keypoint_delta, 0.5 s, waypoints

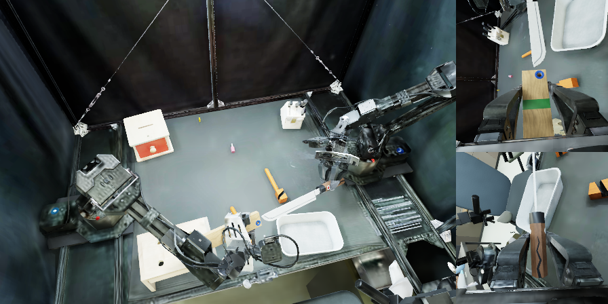R 316 782 467, -33 51 -79, -41 68 61, 24. L 53 738 322, 40 53 75, 22 74 -63, 42. Camera 905, -1 79 61, 100 1 0

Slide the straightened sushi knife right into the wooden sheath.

R500500500493511510507489490 L508512499496483515501508492
